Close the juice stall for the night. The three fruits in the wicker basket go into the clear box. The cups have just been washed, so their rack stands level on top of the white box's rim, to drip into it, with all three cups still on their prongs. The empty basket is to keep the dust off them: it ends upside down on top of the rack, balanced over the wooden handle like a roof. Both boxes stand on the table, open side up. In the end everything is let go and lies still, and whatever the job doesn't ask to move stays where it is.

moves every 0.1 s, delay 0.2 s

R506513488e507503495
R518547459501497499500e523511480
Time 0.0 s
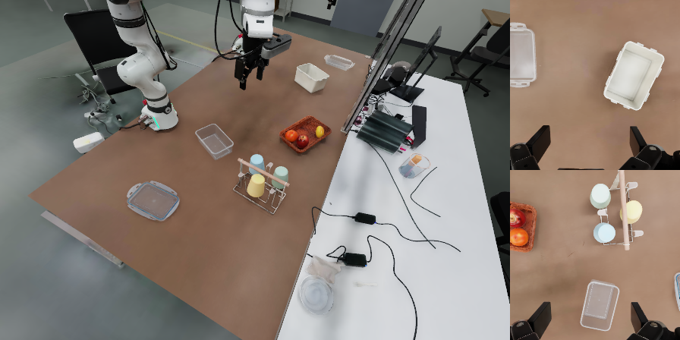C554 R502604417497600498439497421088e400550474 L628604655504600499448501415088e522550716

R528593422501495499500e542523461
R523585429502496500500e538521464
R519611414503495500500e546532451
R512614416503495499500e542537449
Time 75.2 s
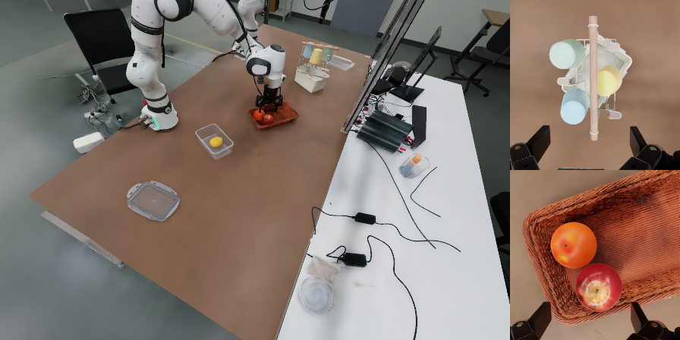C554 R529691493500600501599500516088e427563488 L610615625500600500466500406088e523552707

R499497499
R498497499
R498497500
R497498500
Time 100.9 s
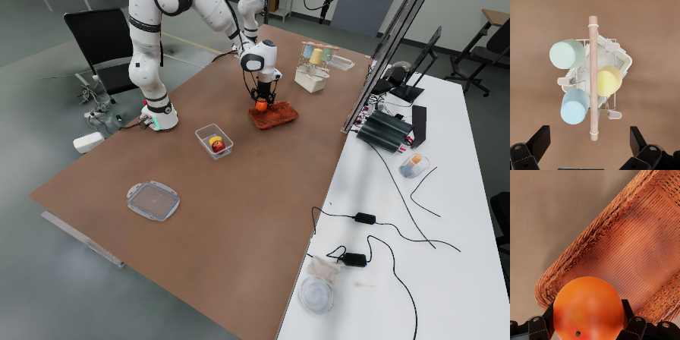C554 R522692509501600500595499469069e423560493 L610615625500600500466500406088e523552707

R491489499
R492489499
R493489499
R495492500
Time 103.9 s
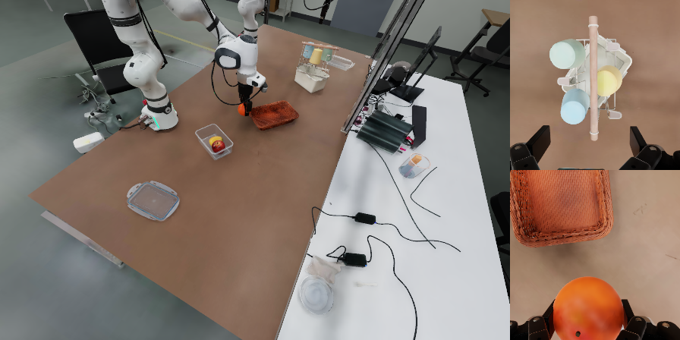C554 R494678474499600500528500404069e393548485 L610615625500600500466500406088e523552707

R424493473500548499490e426502518
R427496478499546499490e429506521
R431499483499544499490e433509524
R437501487499541499490e438511525
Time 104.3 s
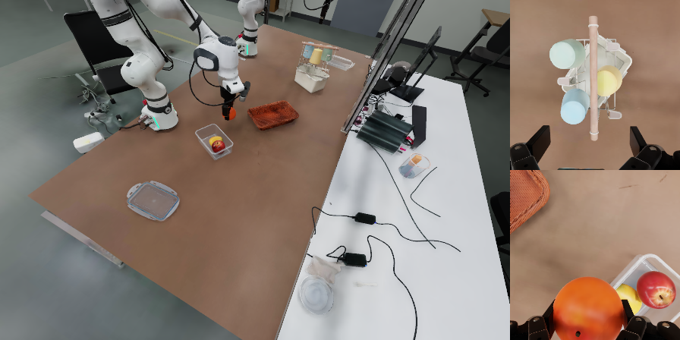C554 R474676462499600500477500403069e376547487 L610615625500600500466500406088e523552707

R443502490499536499490e444513526
R450503493499531498490e450514525
R458502495499526498490e457514523
R467501498499521498490e464513520
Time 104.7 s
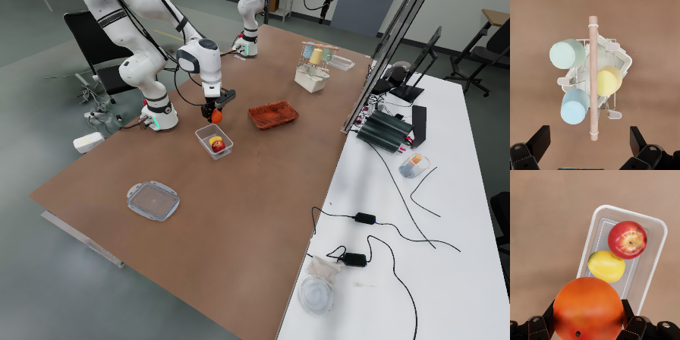C554 R457678457498600500439499421069e363549492 L610615625500600500466500406088e523552707

R477499500500514498490e472511516
R486498502500507499490e479508511
R492497502500503499490
R495497503
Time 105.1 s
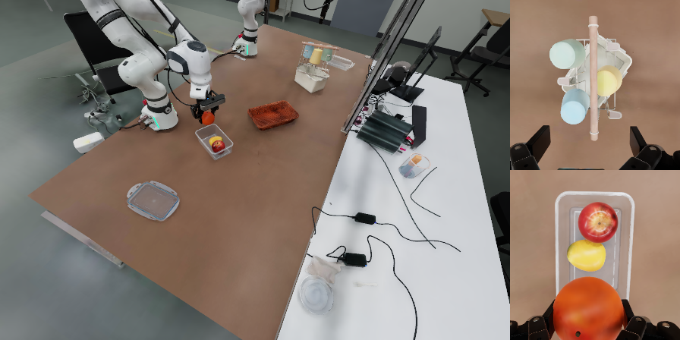C554 R448680455499600500424499435069e355551497 L610615625500600500466500406088e523552707

R496496503
R496496503
R496496503
R496497503
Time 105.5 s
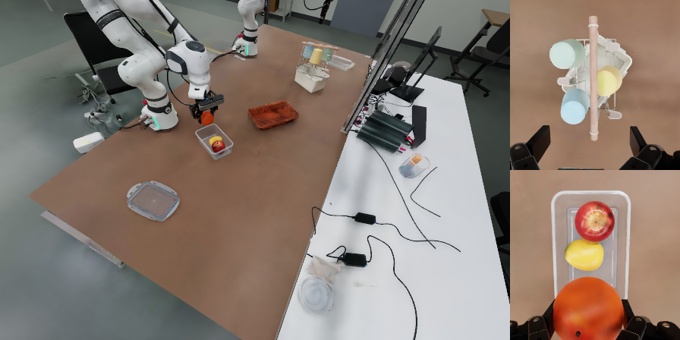C554 R448680455499600500423499436069e354551497 L610615625500600500466500406088e523552707

R497497503
R498498502
R499499502
hold
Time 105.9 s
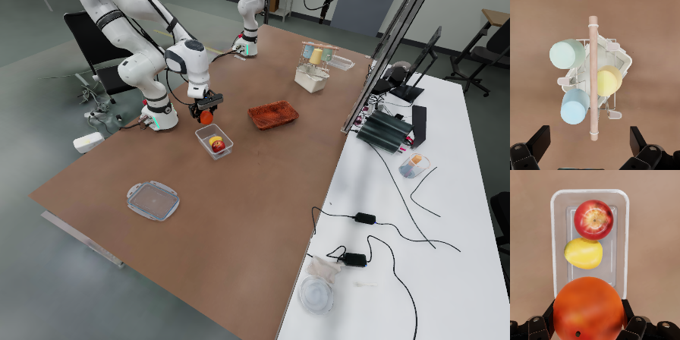C554 R447679456499600500423499437069e353552498 L610615625500600500466500406088e523552707

hold
hold
R502501501
R502501501
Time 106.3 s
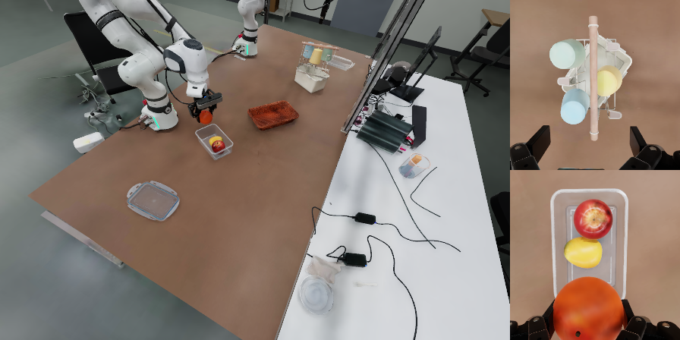C554 R446679456500600500423500437069e352552499 L610615625500600500466500406088e523552707

R502501501
R502501501
R502501501
R502501501
R502504501
R502508501
R503518501
R503527500
R504535500500501500490
R503540501
R503539501
R502538500
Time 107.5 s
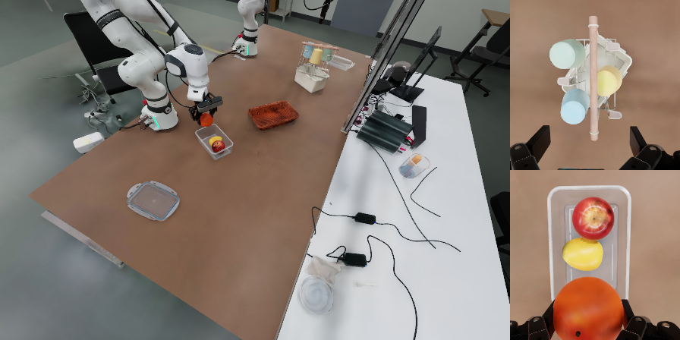C554 R446684456501600499422500437069e356551497 L610615625500600500466500406088e523552707

R502535500
R502533499
R501532499
R501531499
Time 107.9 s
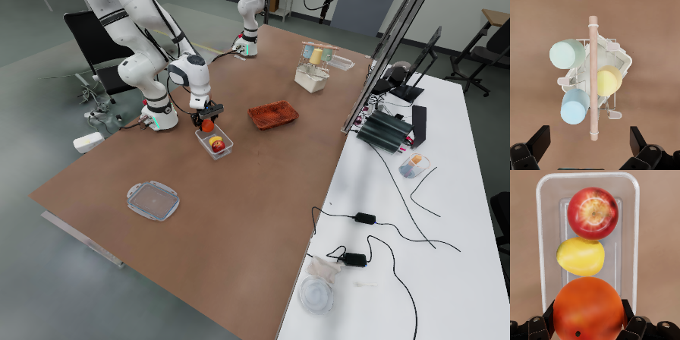C554 R447694456500600500422500437069e368548491 L610615625500600500466500406088e523552707

R500531499
R500530499
R500525498
R500520498
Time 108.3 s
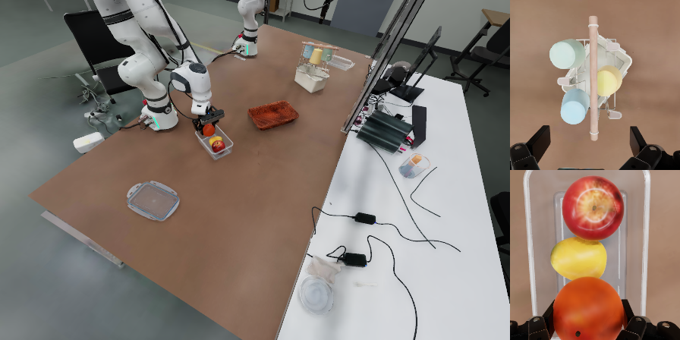C554 R447702456500600500422500437069e379547486 L610615625500600500466500406088e523552707

R500513497
R502507496
R503503495
R503502495
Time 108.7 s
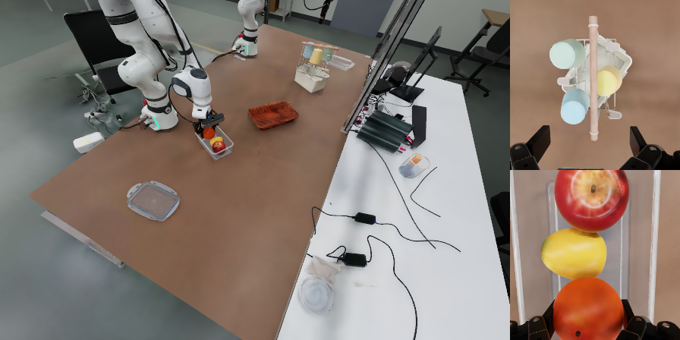C554 R446707457499600501422500437069e386547483 L610615625500600500466500406088e523552707

R502502495
R502502495
R502503496500500500514
R501503497500500500509
R500502498500500500509
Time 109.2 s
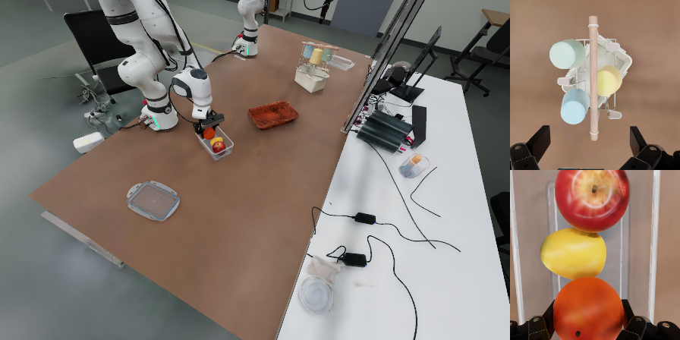C554 R447707457500600500422500438069e387547483 L610615625500600500466500406088e523552707

R500502499500499500506
hold
hold
hold
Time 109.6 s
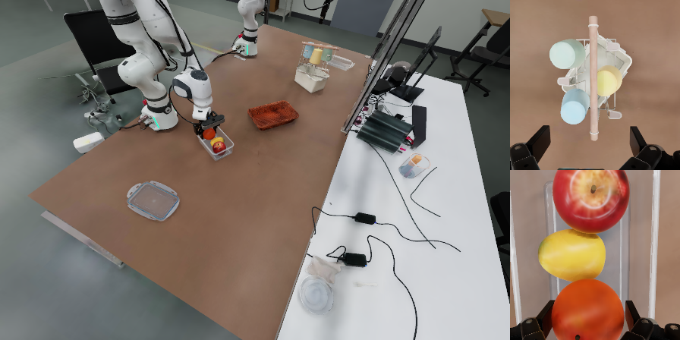C554 R447708456500600500421500438078e388547482 L610615625500600500466500406088e523552707

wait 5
R499493500
R499488500
R499474500
R499460500
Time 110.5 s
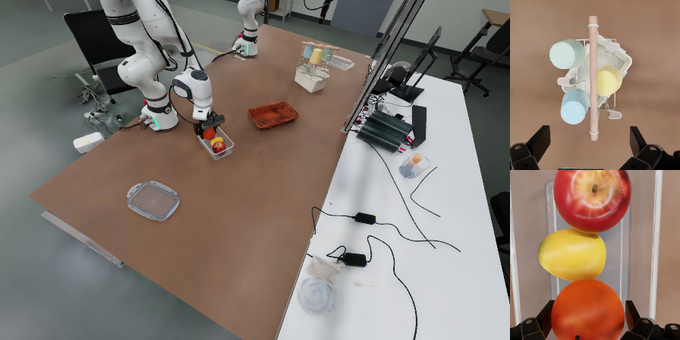C554 R447708456500600500422500437078e388547482 L610615625500600500466500406088e523552707

R499448500500500500510
R499441501500500499510
R498449503499500498510
R497459504
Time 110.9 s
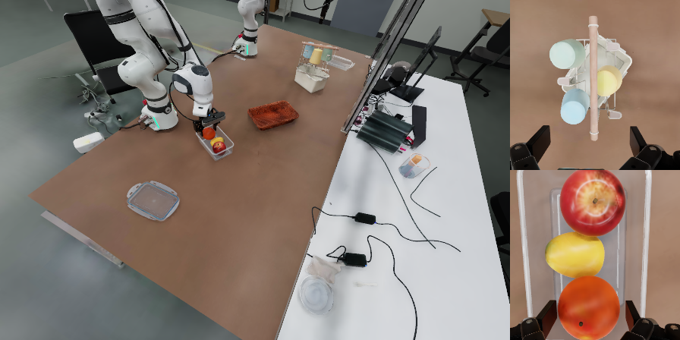C554 R448702455498600501422499437078e381547485 L610615625500600500466500406088e523552707

R496475506
R495488507
R495496507
R495499507
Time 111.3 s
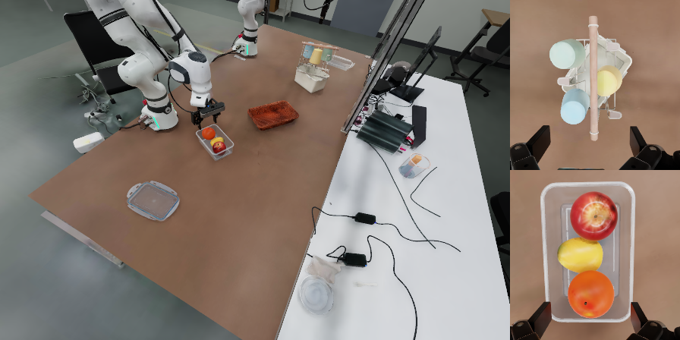C554 R448689454500600499422499437088e365548493 L610615625500600500466500406088e523552707

R496499507
R496499507
R497498506
R498498505
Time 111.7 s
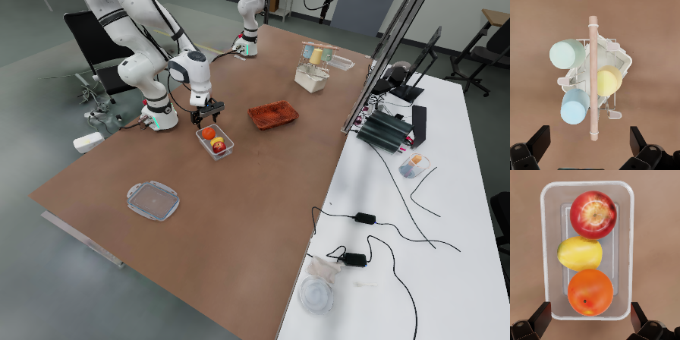C554 R448689455500600499422499437088e363548494 L610615625500600500466500406088e523552707

R499497503
R500498502
R500498502
hold
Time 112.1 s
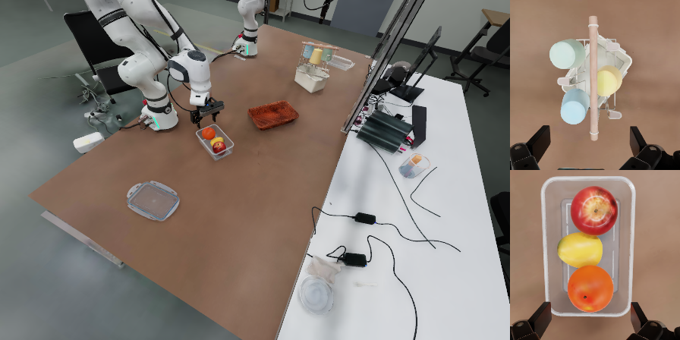C554 R447689456499600499423499437088e362549494 L610615625500600500466500406088e523552707

hold
hold
hold
hold
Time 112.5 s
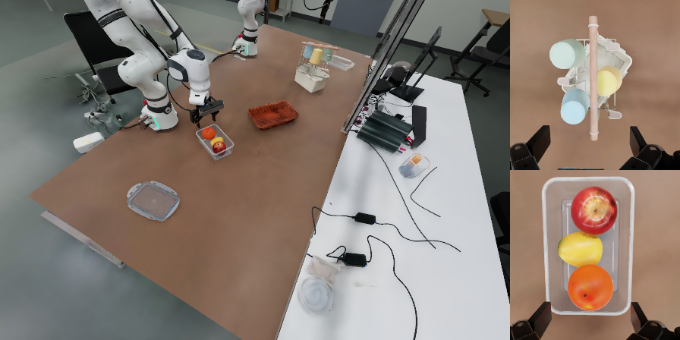C554 R447688456500600499423499437088e361549495 L610615625500600500466500406088e523552707

hold
hold
hold
hold
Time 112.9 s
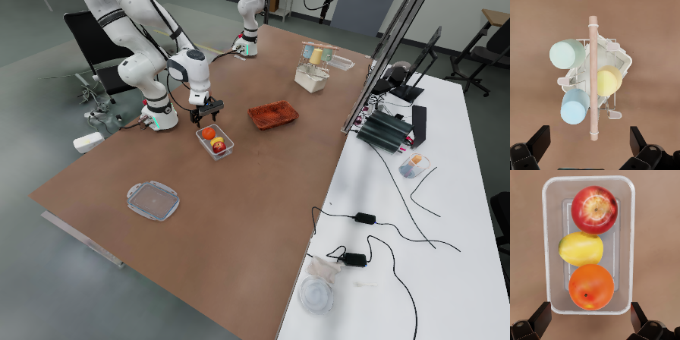C554 R447688456500600500422500437088e361549495 L610615625500600500466500406088e523552707

L501502498e501501498
L501507493502500498500e502502495
L503514485505501495500e504505488
L505523476508501490500e506508481
L508531464511501485500e508512472
L507537451512503481500e508515464
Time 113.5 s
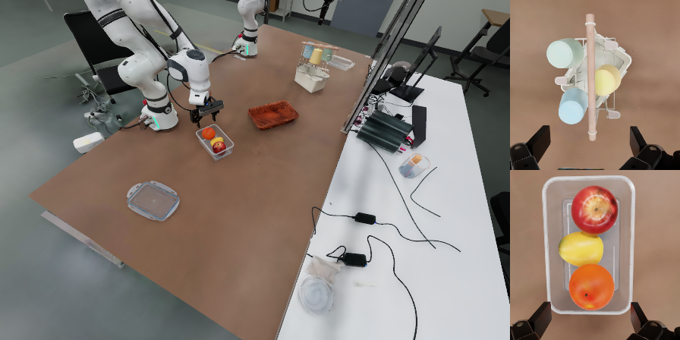C554 R447688456500600500422500437088e361549495 L609617623501600502465502406088e523553706

L503541438512505477500e506519457
L498543425511507474500e503523451
L489544413509510471500e498527447
L478545402506514469500e492530444
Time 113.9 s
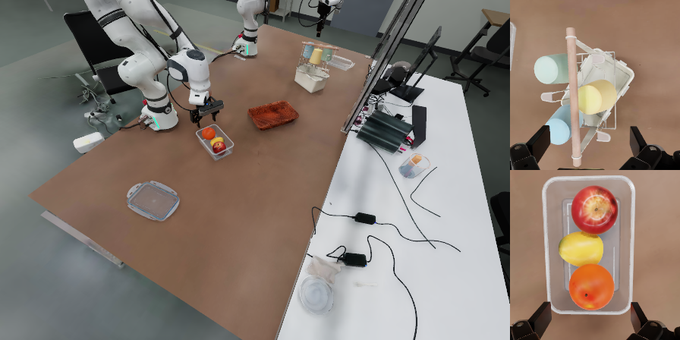C554 R447688456500600500422500437088e361549495 L609628610520597514465520409088e524557696

L465545393502518468500e485533443
L448545386498521468500e478536444
L430546382495525469500e471539446
L449531417496519479500e478528463
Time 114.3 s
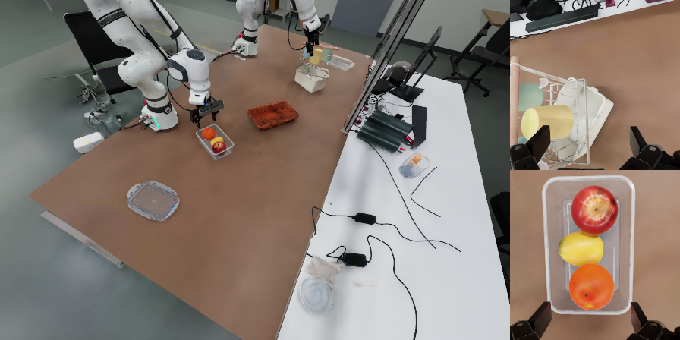C554 R447688456500600500422500437088e361549495 L599642580551585515462538416088e521565680

L436532417494521481500e474530465
L423533415492525481500e469532468
L397541407489531481500e461536467
L417534433492524487500e469528476
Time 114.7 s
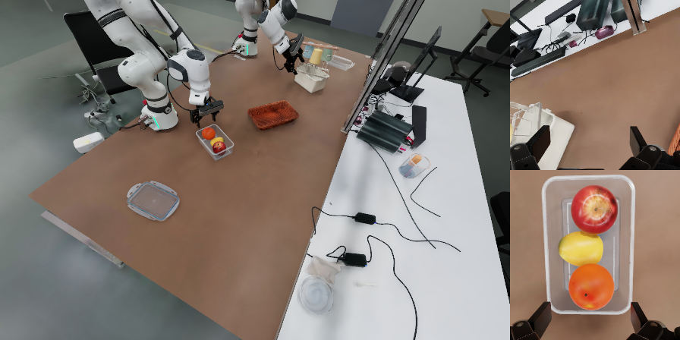C554 R447688456500600500422500437088e361549495 L576655552572570498454545423088e512575667

L402540438492525488500e464530477
L396540442491528489500e463531480
L381545444490531491500e460533482
L412535462494523494500e470525488
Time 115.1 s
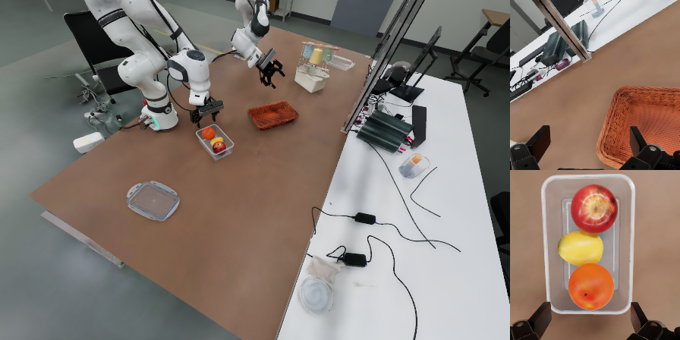C554 R447688456500600500422500437088e361549495 L545667531577557472441546433088e501584659

L411536471495522495500e470525490
L416533475495522496500e472523493
L416533479495523497500e474522494
L426531486496519498500e477519496
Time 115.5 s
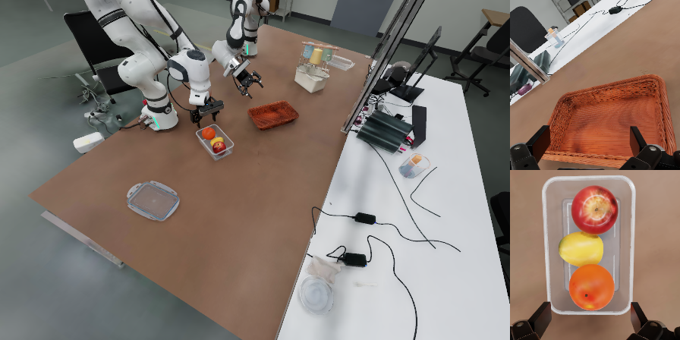C554 R447688456500600500422500437088e361549494 L512680520571549449429546446088e490592655

L448523491497514498500e483514497
L473512493498509499500e491508498
L491504493499506500500
L501500494500504500500
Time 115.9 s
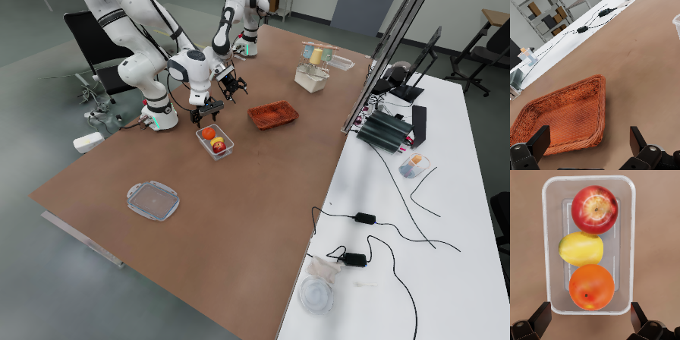C554 R447688456500600500422500437088e362549494 L490689517562545436422546457088e483597654

L502499495500503500500
L501501497500503500500
L499502498500504500500
L499503499501503500500
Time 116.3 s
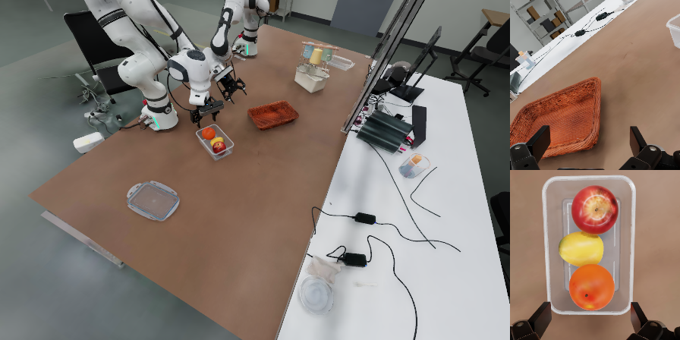C554 R447688456500600500422500437088e362549494 L490688516562544435422546457088e483598654

L500503500
L501503502
L500501502
L500501502
